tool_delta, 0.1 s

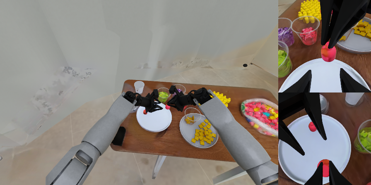R 184 667 492, -61 72 33, 48 1 88, 9. L 131 687 493, 89 45 10, 11 0 -99, 43. Base. Camera 819, 0 75 66, 100 0 0

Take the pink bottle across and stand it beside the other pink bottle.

R500500500500500500494 L501500502500500500501 B500500500
